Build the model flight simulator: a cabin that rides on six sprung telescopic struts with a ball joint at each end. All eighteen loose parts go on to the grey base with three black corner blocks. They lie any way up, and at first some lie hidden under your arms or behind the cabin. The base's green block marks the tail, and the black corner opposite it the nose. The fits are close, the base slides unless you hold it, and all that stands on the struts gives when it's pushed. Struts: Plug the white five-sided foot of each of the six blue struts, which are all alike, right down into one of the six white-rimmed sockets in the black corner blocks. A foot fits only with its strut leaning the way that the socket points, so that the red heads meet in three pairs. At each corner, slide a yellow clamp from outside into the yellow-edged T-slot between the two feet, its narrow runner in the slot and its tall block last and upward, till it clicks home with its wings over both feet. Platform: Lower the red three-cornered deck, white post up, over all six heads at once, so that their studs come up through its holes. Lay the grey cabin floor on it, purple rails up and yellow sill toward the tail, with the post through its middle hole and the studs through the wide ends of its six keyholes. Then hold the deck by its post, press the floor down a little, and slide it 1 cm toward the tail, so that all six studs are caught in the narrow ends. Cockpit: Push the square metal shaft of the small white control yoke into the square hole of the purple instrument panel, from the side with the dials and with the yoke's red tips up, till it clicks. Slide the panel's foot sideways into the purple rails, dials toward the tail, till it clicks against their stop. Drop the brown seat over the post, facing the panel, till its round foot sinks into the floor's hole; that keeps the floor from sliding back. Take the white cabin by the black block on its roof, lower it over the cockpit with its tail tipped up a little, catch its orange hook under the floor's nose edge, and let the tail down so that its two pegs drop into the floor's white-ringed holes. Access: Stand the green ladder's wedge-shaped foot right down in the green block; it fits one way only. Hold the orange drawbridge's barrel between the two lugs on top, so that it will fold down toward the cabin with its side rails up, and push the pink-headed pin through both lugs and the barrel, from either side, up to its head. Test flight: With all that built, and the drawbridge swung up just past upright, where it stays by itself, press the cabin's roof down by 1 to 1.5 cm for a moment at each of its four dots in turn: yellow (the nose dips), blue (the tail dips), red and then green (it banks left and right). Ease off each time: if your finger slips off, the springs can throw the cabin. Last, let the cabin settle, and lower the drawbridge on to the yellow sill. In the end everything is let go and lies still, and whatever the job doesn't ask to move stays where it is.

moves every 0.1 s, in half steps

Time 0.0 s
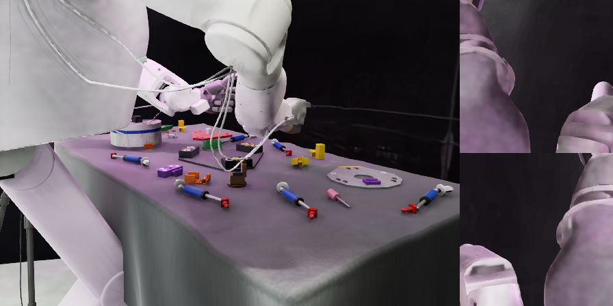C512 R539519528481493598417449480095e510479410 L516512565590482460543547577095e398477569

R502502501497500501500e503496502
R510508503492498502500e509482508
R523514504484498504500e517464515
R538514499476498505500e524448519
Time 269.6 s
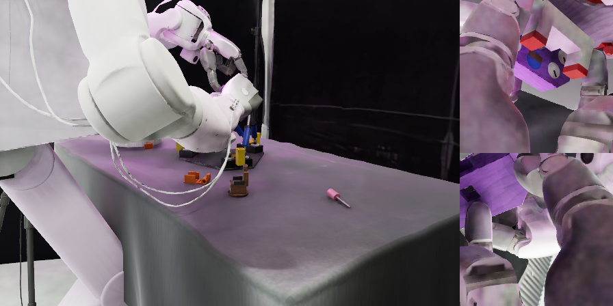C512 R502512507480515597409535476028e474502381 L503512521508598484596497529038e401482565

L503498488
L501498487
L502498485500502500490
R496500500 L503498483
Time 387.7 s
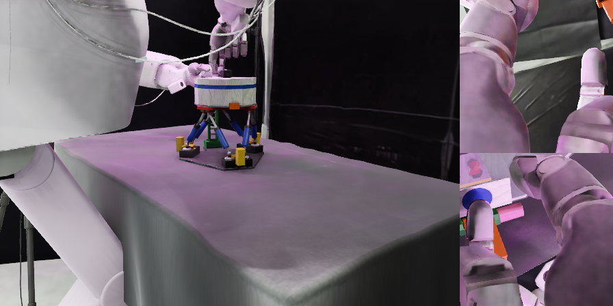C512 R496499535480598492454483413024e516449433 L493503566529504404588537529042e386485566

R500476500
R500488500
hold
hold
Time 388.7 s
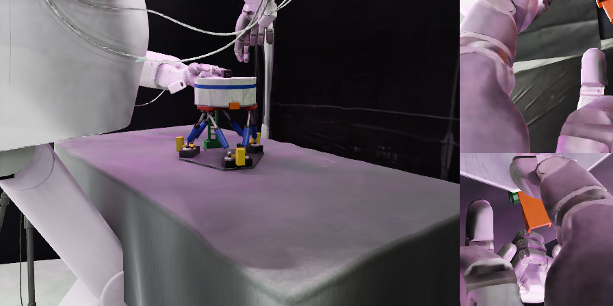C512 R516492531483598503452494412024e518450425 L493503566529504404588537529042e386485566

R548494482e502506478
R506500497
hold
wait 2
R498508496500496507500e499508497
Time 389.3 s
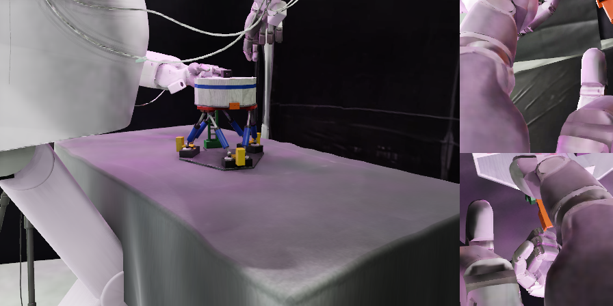C512 R519492530482598504452495412024e518451422 L493503566529504404588537529042e386485566

R489528487499490521500e499528495
R486540476496488530500e497540494
R487532478496492523500e497532494
R496514491499498509500e499512497
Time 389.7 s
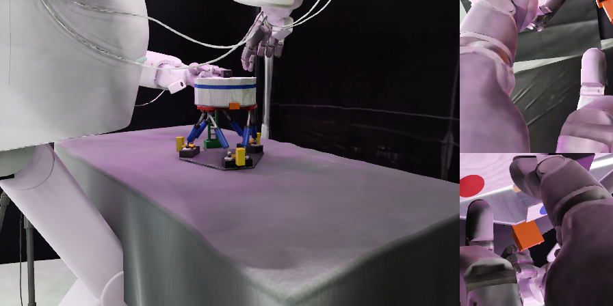C512 R516498526466594500460486409024e517457422 L493503566529504404588537529042e386485566

hold
hold
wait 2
R500504500496500502500
R499510502494500503500
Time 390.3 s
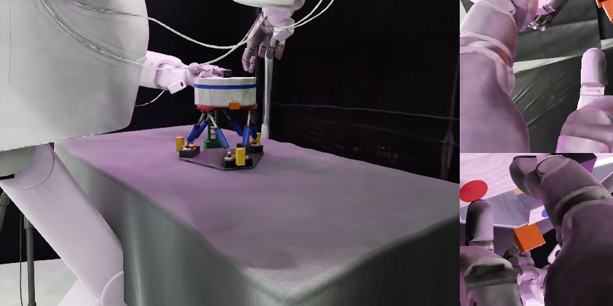C512 R517499526465594499460484410024e517457422 L493503566529504404588537529042e386485566

R497512501494500503500
R498510499494500503500
R499510502
R499510502e502486501
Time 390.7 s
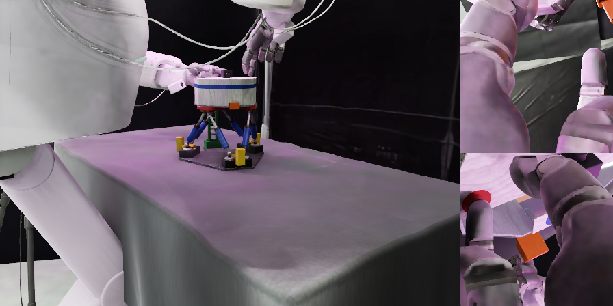C512 R516501526463593496460480410024e517457424 L493503566529504404588537529042e386485566

R500508500e501484498
R501504498
R500506500
R500508500
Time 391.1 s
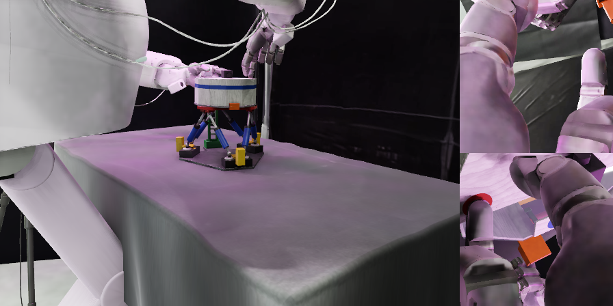C512 R516502526463593496460481410024e517455424 L493503566529504404588537529042e386485566

R500510500
R500510500
R498506499
R498508499
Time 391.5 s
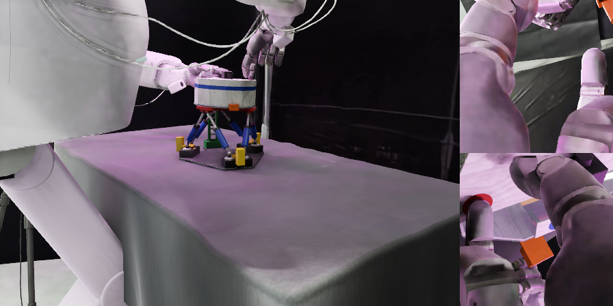C512 R516503526463593496460481410024e517456424 L493503566529504404588537529042e386485566

R499510497
R499510497e500490500
R500512500e502490501
R501506498
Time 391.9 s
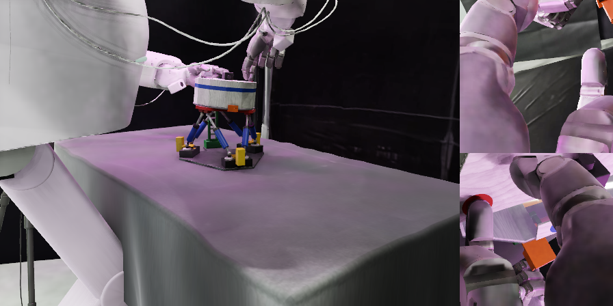C512 R517504526463593497460481410024e517455424 L493503566529504404588537529042e386485566

R499504497
R498504499
R498504499
R499504497
R499504497
R499504497
R499504497
R499504497
R499504497
R499504497
R498504499
R498504499
R499504497
R499498497
R499492497
R498490496
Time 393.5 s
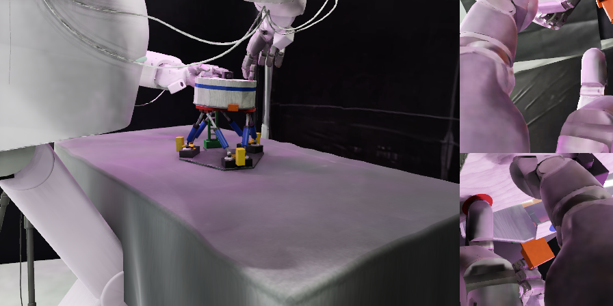C512 R516503526463593496460481410024e517454424 L493503566529504404588537529042e386485566

R498490499
R500488500
R500486500
R500480500
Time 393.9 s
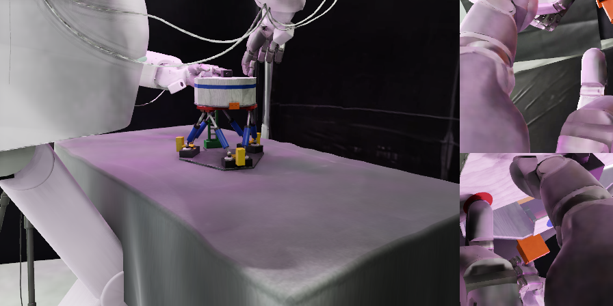C512 R516500526463593496460480410024e518453424 L493503566529504404588537529042e386485566

R500474500
R500476500
R500490500e501484498
Re501486498
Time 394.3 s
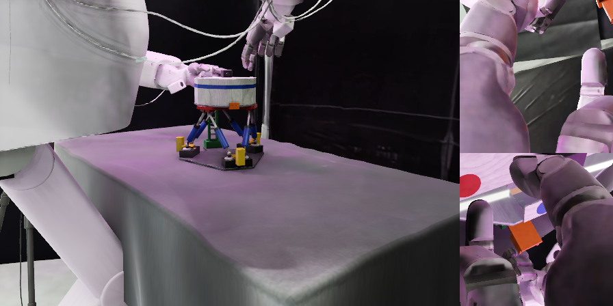C512 R516497526463593496460480410024e518450424 L493503566529504404588537529042e386485566

hold
hold
hold
R490498501505496499500e500504493
R467492501516486493500e502516478
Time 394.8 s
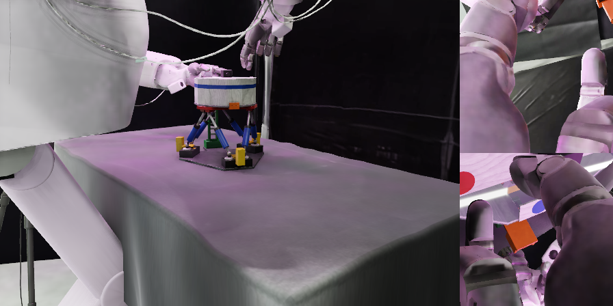C512 R514496526465594498463484408024e518451422 L493503566529504404588537529042e386485566

R443484501529476487500e501528463
R433474500537474485500e498530457
R439470494533476487500e497526459
R460478493521484492500e497516473
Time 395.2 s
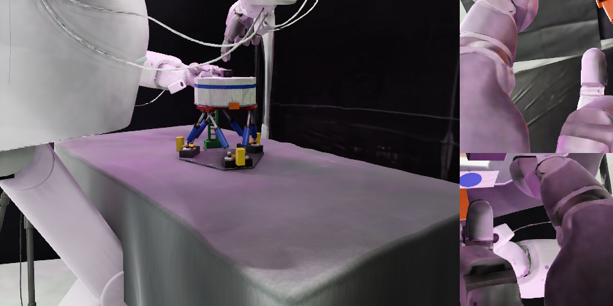C512 R502491526473595514479509403024e517456415 L493503566529504404588537529042e386485566

R486492496508496495500e499506490
hold
hold
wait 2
R483514490e498508487
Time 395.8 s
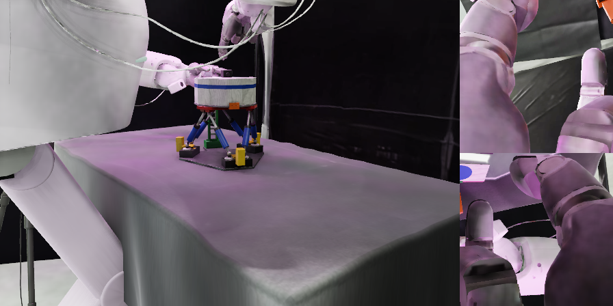C512 R499491525475595517481512403024e517457412 L493503566529504404588537529042e386485566

R444540465502502504500e493522461
R414554445503504506500e486528441
R429540451500504507500e488520453
R470514480e495508481
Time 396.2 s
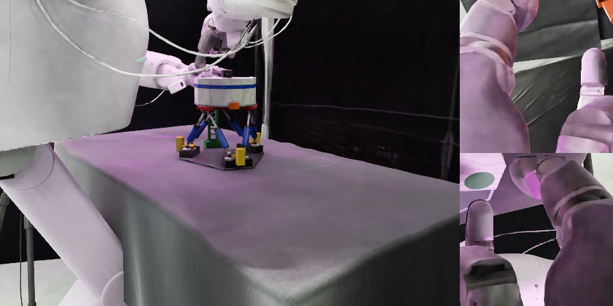C512 R485499516472594519478513403024e515462404 L493503566529504404588537529042e386485566

R495502497
hold
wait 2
R500506500
R500512500
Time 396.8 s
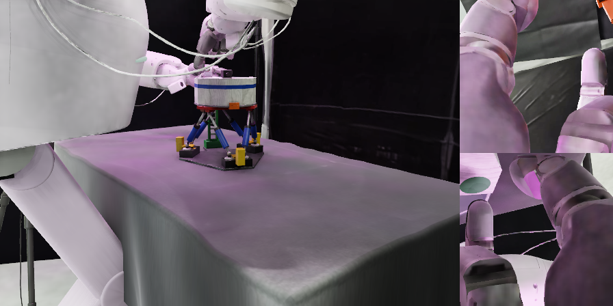C512 R485500516471594519478513403024e515462403 L493503566529504404588537529042e386485566

R500512500
R500510500
R500508500
R500508500
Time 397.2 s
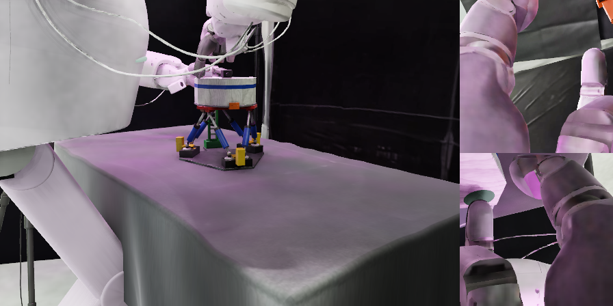C512 R485502516471594519478513403024e515463403 L493503566529504404588537529042e386485566

R500508500
R500508500
R499506502
R499508502
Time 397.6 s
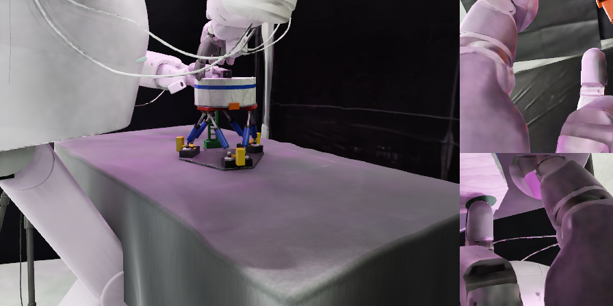C512 R485503516471594519478513403024e515463404 L493503566529504404588537529042e386485566

R500508500
R501508498
R501510498
R500508500
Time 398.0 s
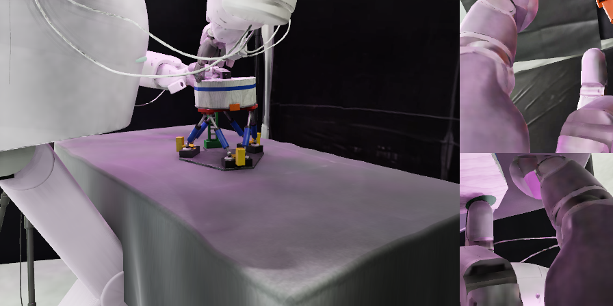C512 R485504516471594519478513403024e515464404 L493503566529504404588537529042e386485566

R500508500
R501510498
R501510498
R503510499
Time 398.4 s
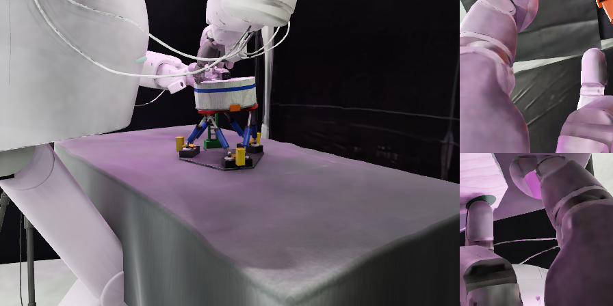C512 R485505516471594520478513403024e515464404 L493503566529504404588537529042e386485566

R503508499
R501506498
R501506498
R501506498
R501504498
R503504499
R503504499
R501504498
R501504498
R503504499
R503504499
R501504498
R502504497
R504504498
R503504499
R503504499
R503498499
R501492498
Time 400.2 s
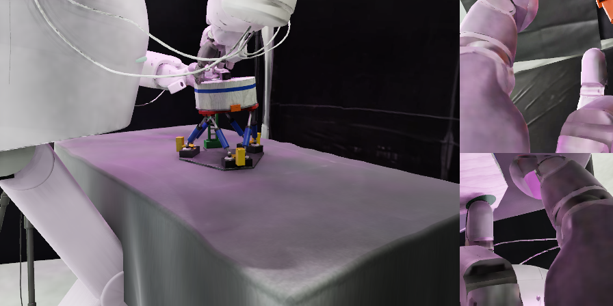C512 R485505516471594519478513403024e515464404 L493503566529504404588537529042e386485566

R501490498
R503490499
R503488499
R501488498
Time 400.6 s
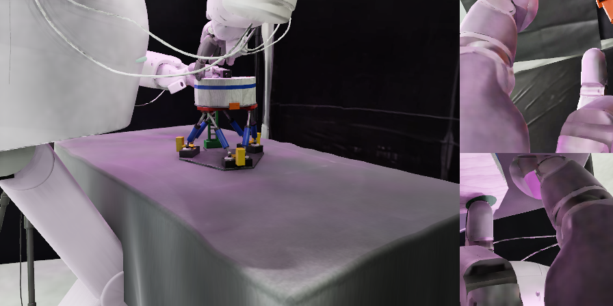C512 R485503516471594519478513403024e515463404 L493503566529504404588537529042e386485566

R500480500
R500474500
R500476500
R500488500
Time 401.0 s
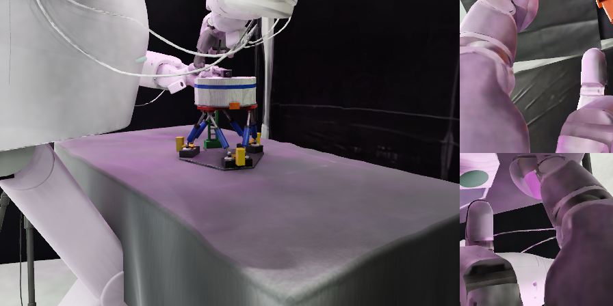C512 R485498516471594519478513403024e515462404 L493503566529504404588537529042e386485566

hold
hold
hold
R501476494502500497500e500496493
R501426482507496492500e498490480
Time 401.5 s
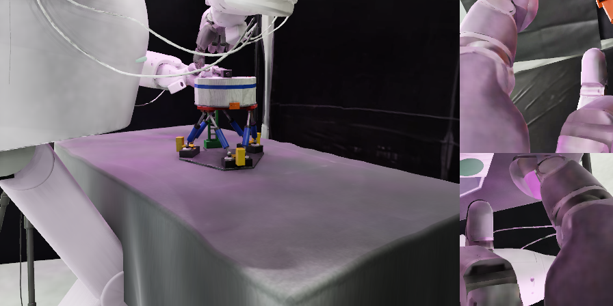C512 R485493515473594520479515403024e515461402 L493503566529504404588537529042e386485566

R502394469509494489500e496486472
R501418470506496490500e497488477
R500468488e498494492
R499494497
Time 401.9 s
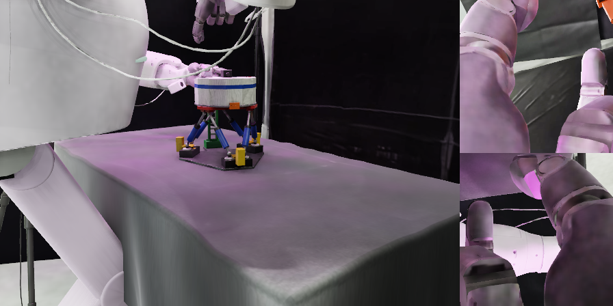C512 R485480511478595523482519403024e514459399 L493503566529504404588537529042e386485566

hold
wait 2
L502504497504498500500e497502498
L509514489517494499500e487512495
L514522485533486496500e475520487
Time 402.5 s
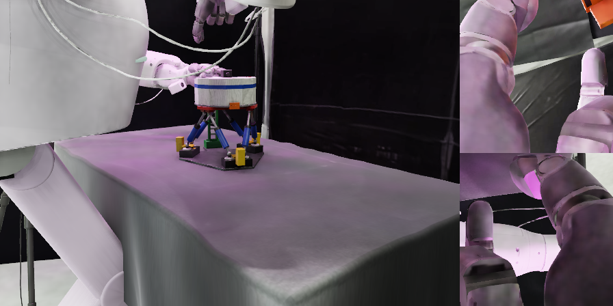C512 R485480511478595523482519403024e514459399 L495505564533514407587533536042e384486565

L514518488544478493500e462526482
L513504501549470487500e455528478
L510484515553464480500e451526476
L503462527553462478500e451522476
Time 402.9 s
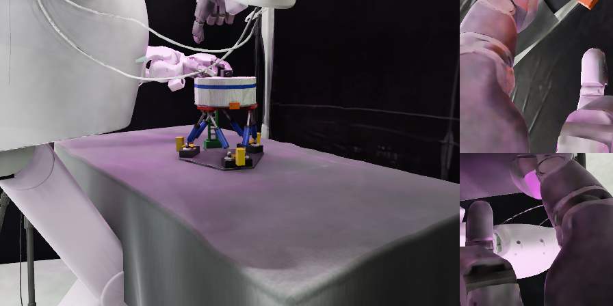C512 R485480511478595523482519403024e514459399 L497503566557541429577503564042e375492561

L494446534545466478500e457516479
L490448529535472481500e466512482
L493466517520482486500e478506490
L495488504508494495500e491502495
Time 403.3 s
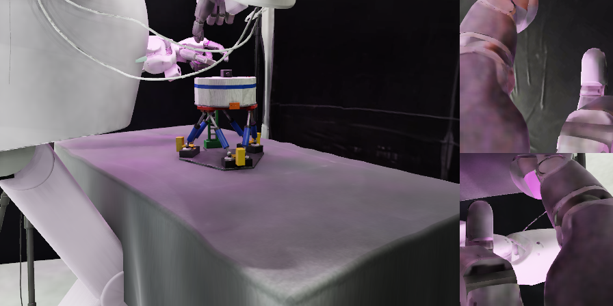C512 R485480511478595523482519403024e514459399 L496494571573547450564479574042e368494557

hold
hold
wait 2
L502508497501498498500e501508494
L507526483499490495500e499528474
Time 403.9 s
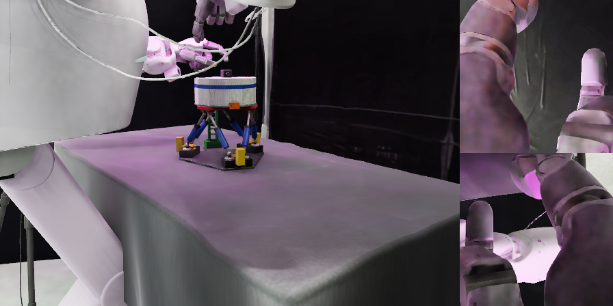C512 R485480511478595523482519403024e514459399 L496494570574547452563478575042e368495557

L512542468496478491500e496548449
L506548459495468485500e489562424
L491544460491460481500e483564404
L473534470489454479500e476558391
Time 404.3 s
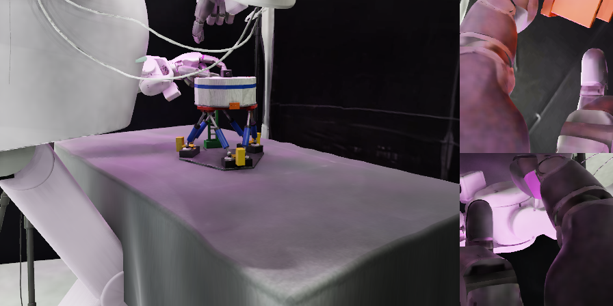C512 R485480511478595523482519403024e514459399 L496504562590534474536475590042e365508538

L457522482488450481500e474544387
L447514492487454483500e473530396
L450508498490464485500e478516415
L467504501493476491500e488508449
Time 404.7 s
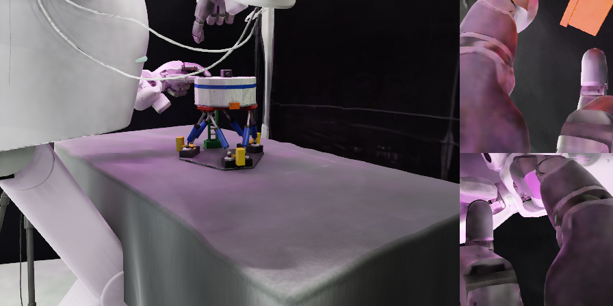C512 R485480511478595523482519403024e514459399 L486507561598522501504480598042e360514519

L488500500497490498500e495502481
L497500501
hold
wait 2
L509508501
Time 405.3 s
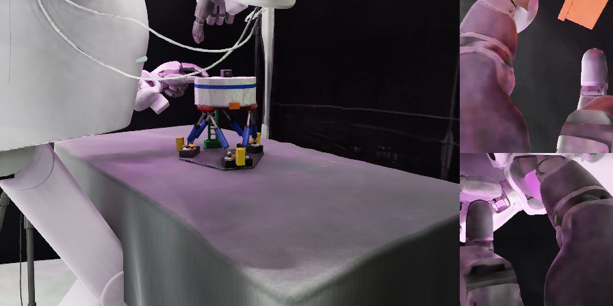C512 R485480511478595523482519403024e514459399 L485507561598522504501480598042e360515517

L517518503501502498500
L515516502
L515516502
L517518503
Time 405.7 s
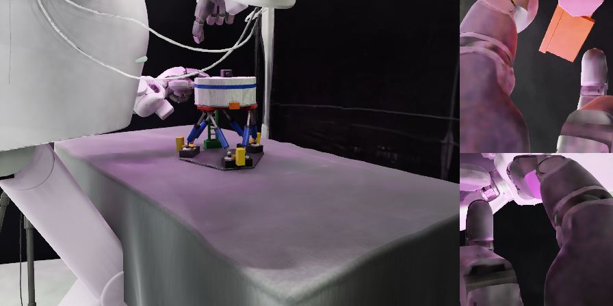C512 R485480511478595523482519403024e514459399 L489511562598521503502480598042e363516517

L515516502
L510504494511506504492
L507494488524512507492
L505494487528514507500
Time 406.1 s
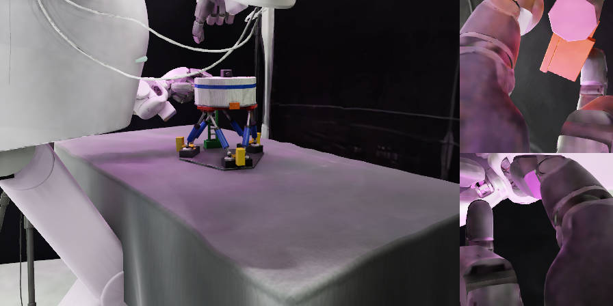C512 R485480511478595523482519403024e514459399 L491512560597524500508469595037e364515521

L505498487529514510500
L505500487529514510500
L505500484527514509500
L505502484527514509500
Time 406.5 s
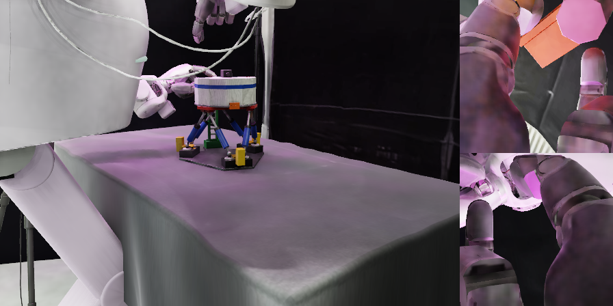C512 R485480511478595523482519403024e514459399 L492512557595531496519452586037e363513526

L506502485527514509500e494480545
L505504487527514509500e494478550
L504504489529514510500
L505506487529514510500
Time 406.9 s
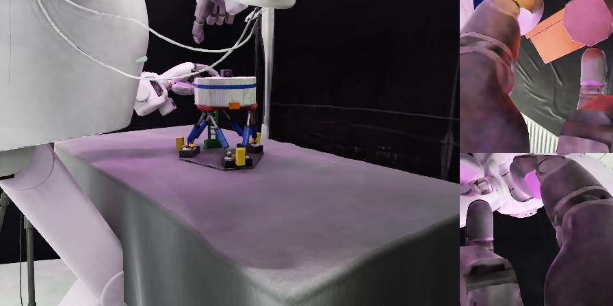C512 R485480511478595523482519403024e514459399 L493513554591540493533436569037e362509536

L505508487525512508500
L502504492516508505500e499480534
L495500497e492478533
L490496501
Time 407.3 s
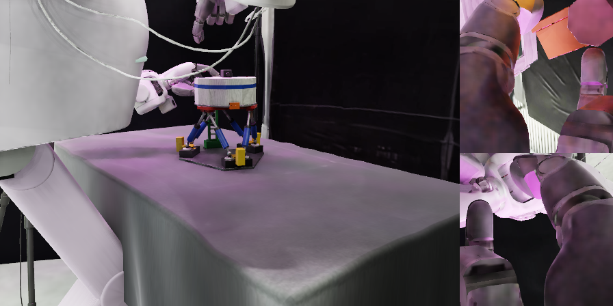C512 R485480511478595523482519403024e514459399 L493513552590543492539430561037e361506541

L489496498
L489496498
L491498499e492484518
L491498499e492482521
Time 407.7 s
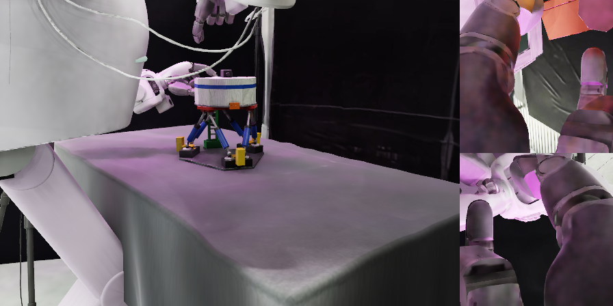C512 R485480511478595523482519403024e514459399 L491513552590543492539430561037e359503543

L491496499
L494498499
L494498499
L494496499e494486515
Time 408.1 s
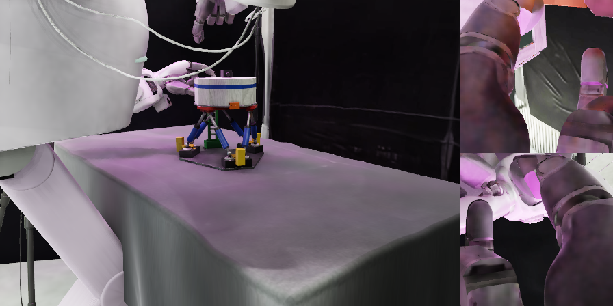C512 R485480511478595523482519403024e514459399 L489512551590543492539430561037e357502544

L496498500e496484519
L495498501
L493498500
L494498499
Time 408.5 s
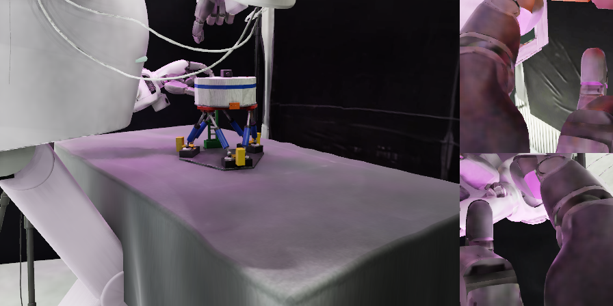C512 R485480511478595523482519403024e514459399 L488512551590543492539430560037e356499547

L494498499
L493498500
L493496500e494484515
L494498499e497484517
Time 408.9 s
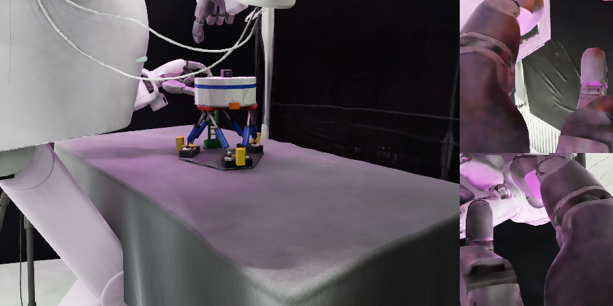C512 R485480511478595523482519403024e514459399 L487511551590543492539430561037e355498548

hold
hold
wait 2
L484470523501500494500e485482510
L459410554506502485500e460446528
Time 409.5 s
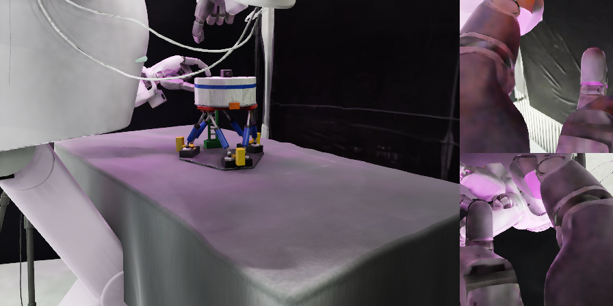C512 R485480511478595523482519403024e514459399 L484505555592540493536428560037e353494550

L456402551511504486500e461438530
L481456521506504494500e482468515
L496494502
hold
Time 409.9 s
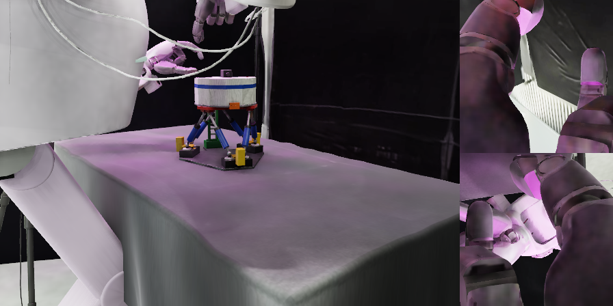C512 R485480511478595523482519403024e514459399 L480496559593536492534425557037e349488553

hold
hold
hold
hold
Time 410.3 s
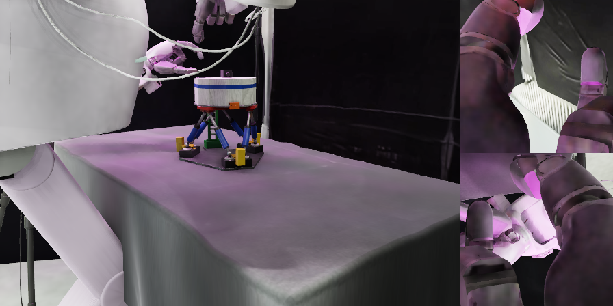C512 R485480511478595523482519403025e514459399 L480496559593536492534425557037e349488553

hold
hold
hold
hold
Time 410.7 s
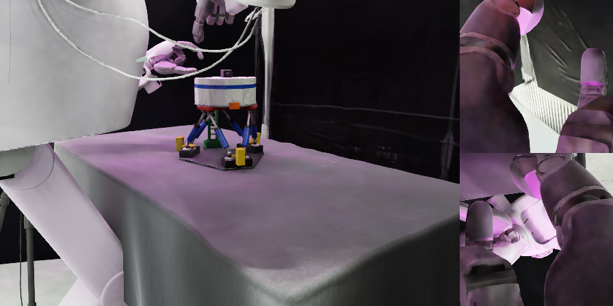C512 R485480511478595523482519403025e514459399 L480496559593536492534425557037e348488553

hold
hold
hold
hold
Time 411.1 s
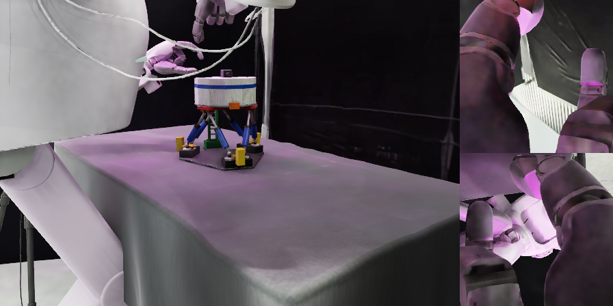C512 R485480511478595523482519403025e514459399 L480496559593536492534425557037e348488553

done
